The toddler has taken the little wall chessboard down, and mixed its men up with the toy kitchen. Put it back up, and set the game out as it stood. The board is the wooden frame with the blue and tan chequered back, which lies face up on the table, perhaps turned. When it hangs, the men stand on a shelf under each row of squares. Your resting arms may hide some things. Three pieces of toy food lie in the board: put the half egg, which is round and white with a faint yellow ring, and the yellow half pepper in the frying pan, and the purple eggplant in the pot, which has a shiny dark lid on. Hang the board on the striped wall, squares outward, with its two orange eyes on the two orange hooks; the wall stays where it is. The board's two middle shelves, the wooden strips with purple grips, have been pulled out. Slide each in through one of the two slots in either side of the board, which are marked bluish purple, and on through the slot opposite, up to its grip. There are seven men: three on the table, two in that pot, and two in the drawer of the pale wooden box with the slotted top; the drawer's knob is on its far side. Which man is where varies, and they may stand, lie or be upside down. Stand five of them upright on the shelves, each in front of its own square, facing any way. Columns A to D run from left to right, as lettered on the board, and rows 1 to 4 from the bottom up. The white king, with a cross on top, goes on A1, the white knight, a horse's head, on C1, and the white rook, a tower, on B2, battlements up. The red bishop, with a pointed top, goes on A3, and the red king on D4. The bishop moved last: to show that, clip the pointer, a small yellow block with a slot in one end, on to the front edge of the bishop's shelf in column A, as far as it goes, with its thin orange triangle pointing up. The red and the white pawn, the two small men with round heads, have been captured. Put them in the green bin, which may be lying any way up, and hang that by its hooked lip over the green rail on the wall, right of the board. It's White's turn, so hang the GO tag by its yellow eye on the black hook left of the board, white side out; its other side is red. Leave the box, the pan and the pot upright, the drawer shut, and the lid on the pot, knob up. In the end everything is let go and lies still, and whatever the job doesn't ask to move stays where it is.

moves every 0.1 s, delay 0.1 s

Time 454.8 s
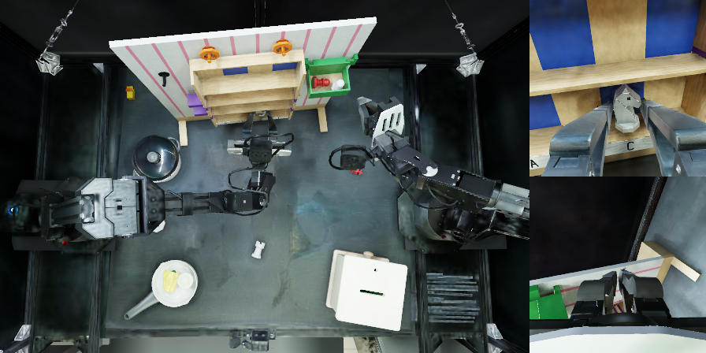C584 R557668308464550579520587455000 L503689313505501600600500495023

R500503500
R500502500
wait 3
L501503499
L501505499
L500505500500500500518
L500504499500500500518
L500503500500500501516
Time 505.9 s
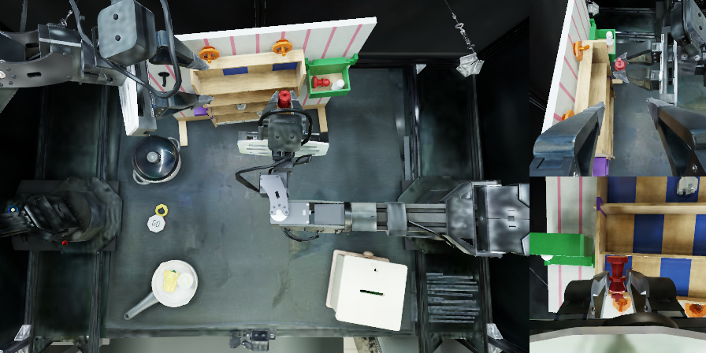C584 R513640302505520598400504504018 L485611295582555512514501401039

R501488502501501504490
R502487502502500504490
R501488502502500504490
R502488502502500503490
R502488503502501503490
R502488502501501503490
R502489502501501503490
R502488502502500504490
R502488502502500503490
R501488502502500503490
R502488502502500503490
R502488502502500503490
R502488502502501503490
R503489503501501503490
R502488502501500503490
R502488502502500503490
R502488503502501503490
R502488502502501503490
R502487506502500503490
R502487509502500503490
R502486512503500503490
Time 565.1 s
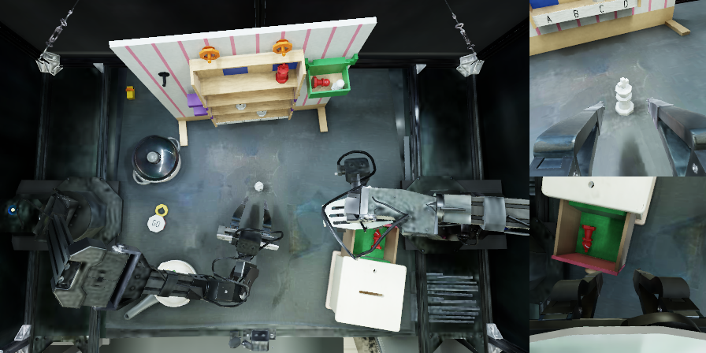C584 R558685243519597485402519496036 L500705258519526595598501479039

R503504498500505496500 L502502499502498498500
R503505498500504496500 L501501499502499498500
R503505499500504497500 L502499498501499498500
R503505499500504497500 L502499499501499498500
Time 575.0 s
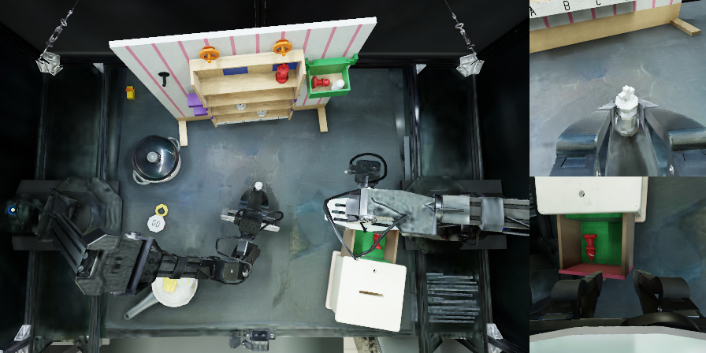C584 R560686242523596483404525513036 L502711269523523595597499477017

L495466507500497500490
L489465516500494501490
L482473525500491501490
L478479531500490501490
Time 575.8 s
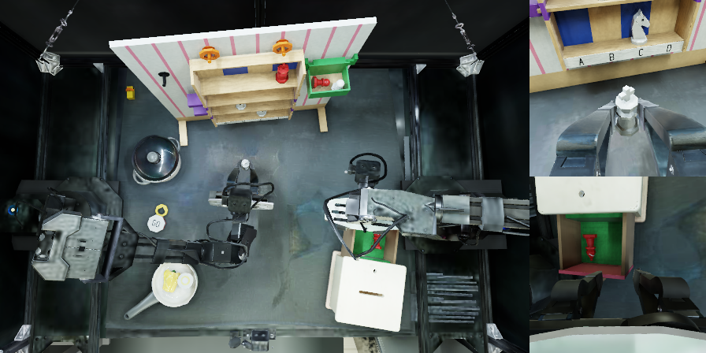C584 R560686242523596483404525513036 L491694284506524597600498495017

L481488527500490501490
L483489524500492501490
L485491520500494502490
L488492516499495501490
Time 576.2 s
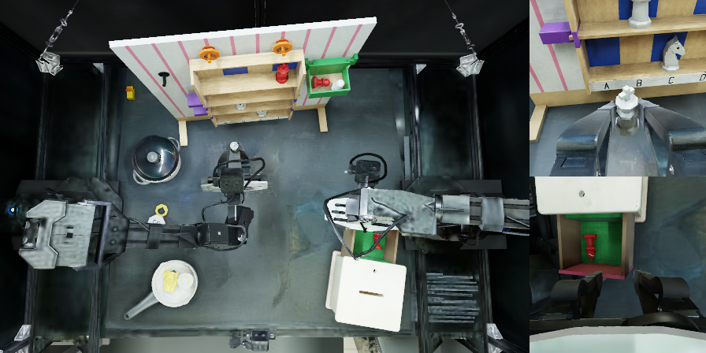C584 R560686242523596483404525513036 L485690293496524597600498505017

L491495512500496501490
L495497510
L497500510
L498500509
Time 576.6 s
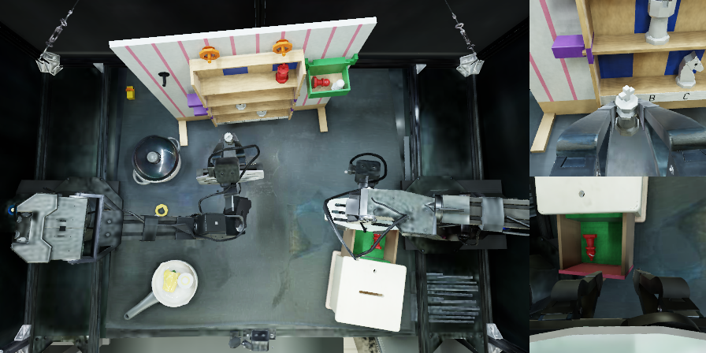C584 R560686242523596483404525513036 L483688297492524597600498509017

L499500508
L499501507500500502490
L500500507
L499500508
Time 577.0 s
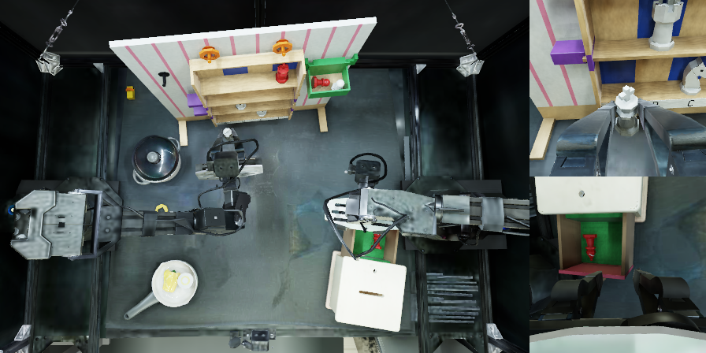C584 R560686242523596483404525513036 L482688300492524597600498509017

L500500506
L500501503
hold
hold
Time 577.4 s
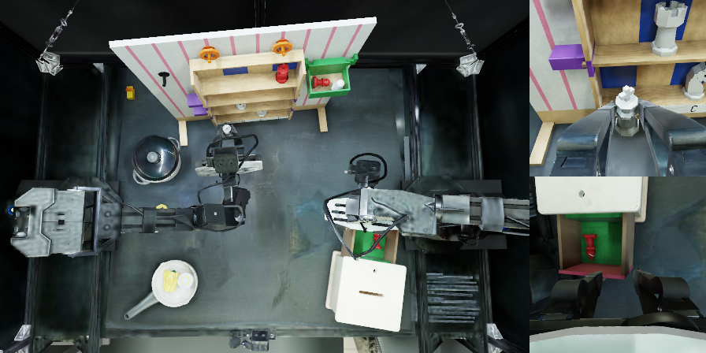C584 R560686242523596483404525513036 L482688301491524597600498509017

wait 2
L499501504499497502490
L498501507499494502490
L498501508499492501490
L500502506499494501490
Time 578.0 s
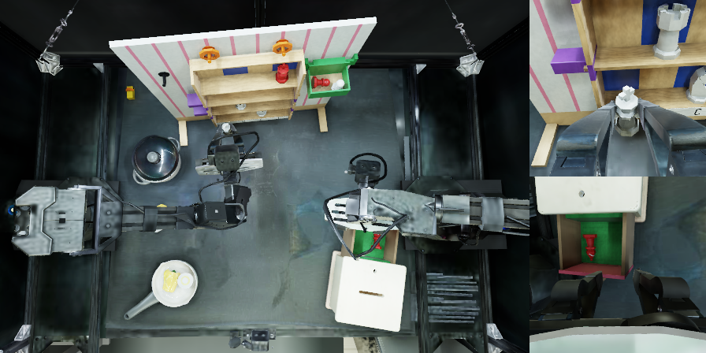C584 R560686242523596483404525513036 L481688303486524596599500514017

L501502505499495501490
L501502505499495501490
L500502507499494501490
L500503506499494501490
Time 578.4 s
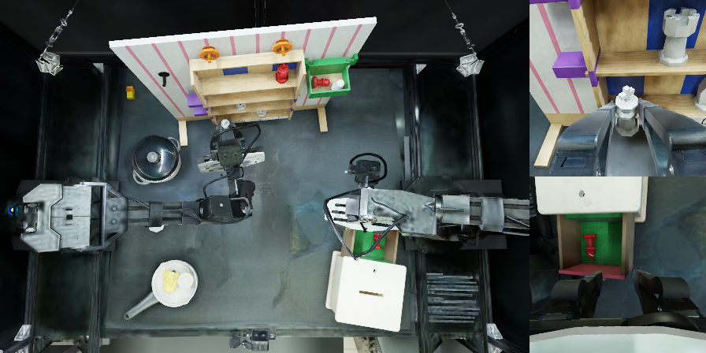C584 R560686242523596483404525513036 L481688305481525595598502519017

L501503503499497500490
L502502501
L502502500
L503502499
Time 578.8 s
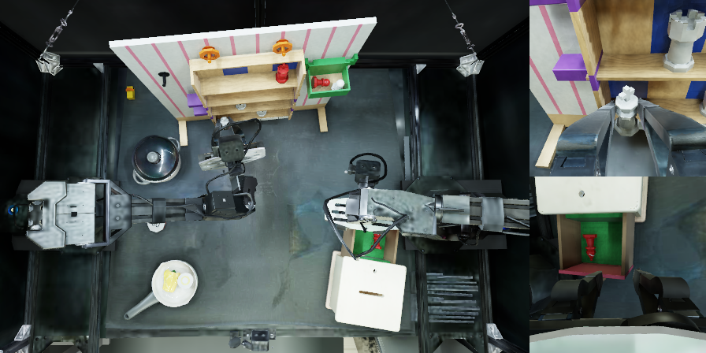C584 R560686242523596483404525513036 L480688305478525594598502522017

L503502499
L503502499
L503502499
L503502499
L503502499
L502502499
L501502499
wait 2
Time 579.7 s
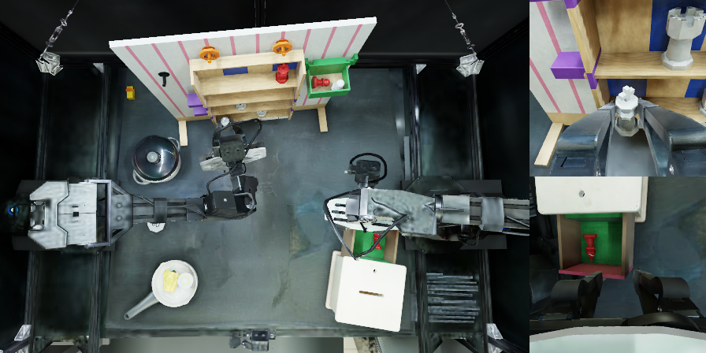C584 R560686242523596483404525513036 L481689305478526594597502522017

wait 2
L501501503
L501501507
L500501511
L499500513
L499499513
L499500509
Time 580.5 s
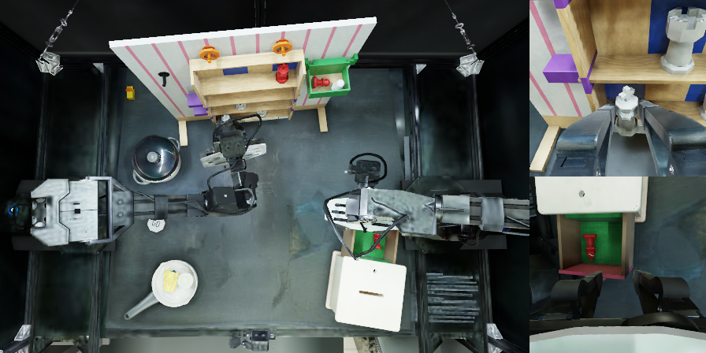C584 R560686242523596483404525513036 L481689309478526594597502522017

L499499507
L499499507
L499499509
L499498510
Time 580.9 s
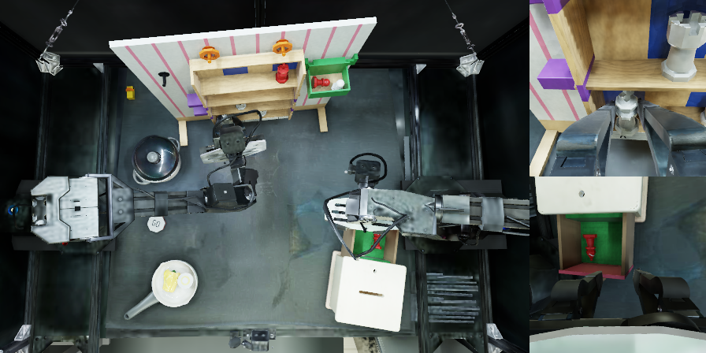C584 R560686242523596483404525513036 L481689310478526594598502522017

L499499507
L499499505
L500499503
L500499502
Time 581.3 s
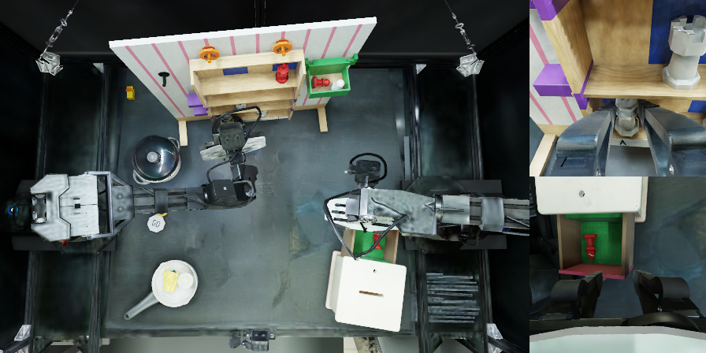C584 R560686242523596483404525513036 L481689312478526594598502522017

L500499502
L500499502
L499499503
L499499502
L500499502
L499499502
L499499502
L500499502
L500499502
L499499502
L499499503
L499500503
L499500502
L499500502501500500514
L499500502501499501509
L499500502500499501507
L499499502
L498499502
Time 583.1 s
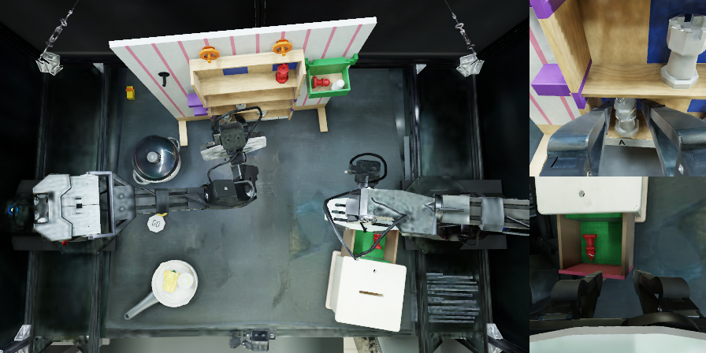C584 R560686242523596483404525513036 L481689312478526594597502522026

L499499502
L499499502
L498500502
L499499501
hold
hold
hold
L499501501
L499500501
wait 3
R504496490503500500492 L499499494
R508493479506500500492 L500498487
R519500476507499500495 L502498476
